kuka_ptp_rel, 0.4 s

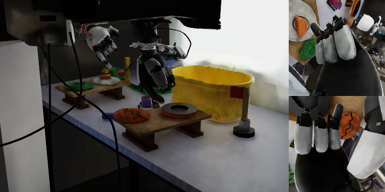R joints -5 -71 37 -10 -78 -66, 236 -175 145, -55 -65 -53, -33 -42 85, 47, tips 33 110 76, 35 38 82, 22 77 10, 38 76 -3, 52 74 -17. L joints 60 -43 85 78 -93 58, 359 300 132, 1 0 -100, -33 -94 -1, 49, tips 31 -105 76, 32 -31 79, 21 -71 12, 36 -70 -1, 51 -70 -13. Camera -400 -886 438, 60 74 -30, 78 -63 0

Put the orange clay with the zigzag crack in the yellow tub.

R: PTP_REL {A1 -2.77, A2 -16.56, A3 17.02, A4 3.89, A5 -7.25, A6 -1.72}
R: GRIP(44.1)
L: GRIP(54.8)
